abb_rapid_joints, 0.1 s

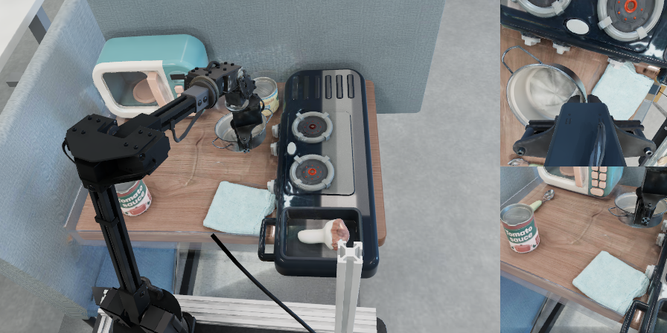R joints -20 15 8 2 66 54, 329 -111 111, 0 1 -100, -97 -25 0, 8. Camera -205 -248 744, 59 15 -79, 8 -99 -13
MoveAbsJ [-19.9,15.3,8.4,2.4,65.9,54.1], vmax, fine, tool0;
g_MoveTo 7.7;

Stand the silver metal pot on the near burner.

MoveAbsJ [-26.3,13.1,9.9,2.3,66.0,53.6], vmax, fine, tool0;
g_MoveTo 0.0;
